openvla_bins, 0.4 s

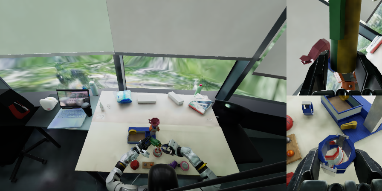R 150 373 909, -76 8 64, 45 -63 63, 40. L 59 287 863, 76 -64 7, 54 70 47, 29. Camera 1016, 0 -70 -71

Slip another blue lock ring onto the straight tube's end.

167 126 117 128 157 157 0 130 138 140 111 131 155 0
